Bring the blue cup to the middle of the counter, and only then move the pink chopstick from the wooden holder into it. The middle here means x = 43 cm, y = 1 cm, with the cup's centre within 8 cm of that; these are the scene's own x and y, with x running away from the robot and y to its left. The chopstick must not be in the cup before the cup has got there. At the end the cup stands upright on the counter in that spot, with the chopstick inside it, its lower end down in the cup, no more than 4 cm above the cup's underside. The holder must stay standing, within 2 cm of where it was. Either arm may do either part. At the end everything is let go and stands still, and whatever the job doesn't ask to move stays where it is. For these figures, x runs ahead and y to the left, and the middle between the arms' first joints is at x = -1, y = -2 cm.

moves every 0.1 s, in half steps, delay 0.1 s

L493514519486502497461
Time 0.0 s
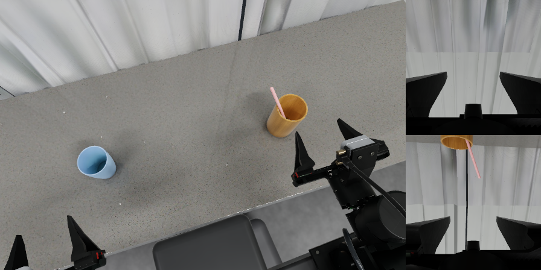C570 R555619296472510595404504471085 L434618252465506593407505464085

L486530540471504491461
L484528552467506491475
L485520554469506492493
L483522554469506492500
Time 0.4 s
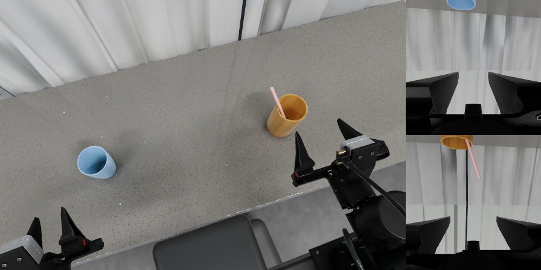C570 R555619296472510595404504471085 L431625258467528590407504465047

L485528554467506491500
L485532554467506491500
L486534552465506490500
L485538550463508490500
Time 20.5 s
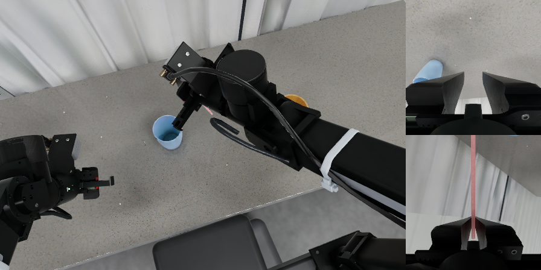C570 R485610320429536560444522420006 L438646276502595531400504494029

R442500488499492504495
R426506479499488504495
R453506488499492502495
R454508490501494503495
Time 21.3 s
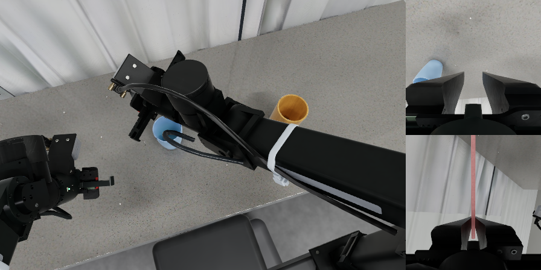C570 R462612315420532552452520414006 L438646276502595531400504494029

R484578498
R492580499
R498576499
R504572501
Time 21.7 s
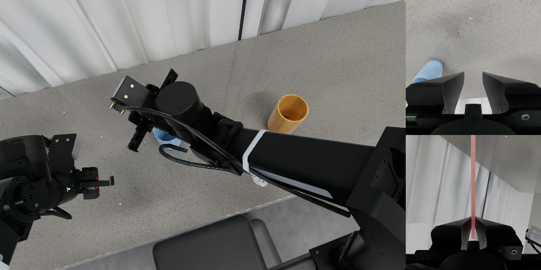C570 R459625314420532550454519414006 L438646276502595531400504494029

R506550502
R506540502
R505538504
R506544502
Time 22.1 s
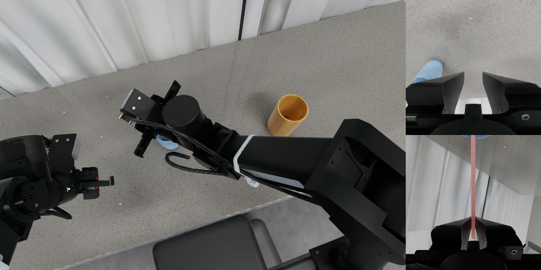C570 R460634314420531551453519414006 L438646276502595531400504494029

R506538502
R506530502
R504526501
R504526500
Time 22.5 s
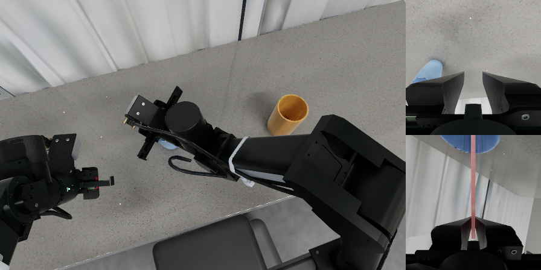C570 R460640314420531551453519414006 L438646276502595531400504494029

R504526500
R504528500
R504526500
R504520500
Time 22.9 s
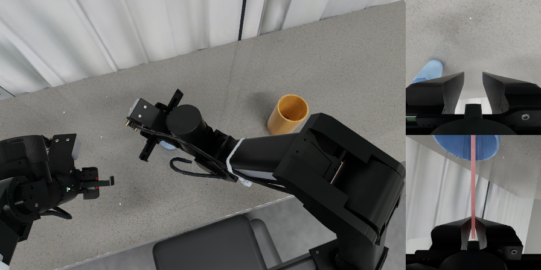C570 R461643314420531551453519414006 L438646276502595531400504494029

R504514500
R504512500
R504512500
R504514500
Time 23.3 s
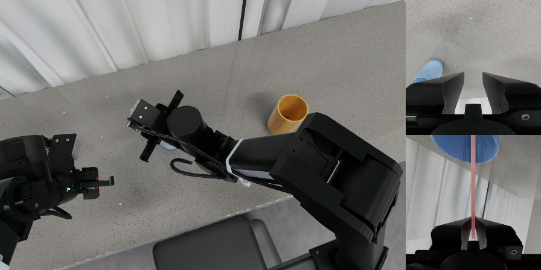C570 R461643314420531551453519414006 L438646276502595531400504494029

R504512500
R504510500
R502506501
hold
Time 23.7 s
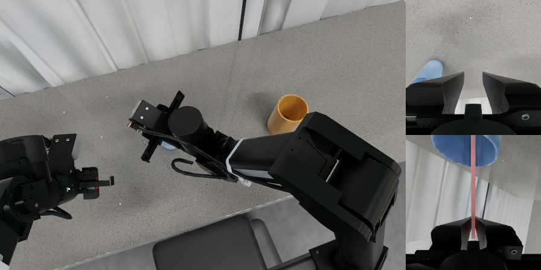C570 R461645314420532551453519414006 L438646276502595531400504494029

hold
hold
hold
R500500500500498500536
R500500500500498500535
